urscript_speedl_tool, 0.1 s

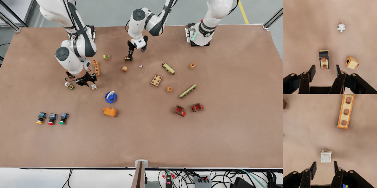R -391 854 385, 0 100 -1, 92 1 39, 46. L -105 833 627, -23 97 2, -13 -2 -99, 53. Camera 928, -2 94 33, 100 2 0

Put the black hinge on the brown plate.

speedl(in_tool([0.000, 0.000, 0.000, 0.00, 0.00, 0.00]), a=5) # right
rq_move(124) # right
speedl(in_tool([-0.005, -0.005, 0.009, -0.01, -0.01, -0.05]), a=5) # left
rq_move(102) # left
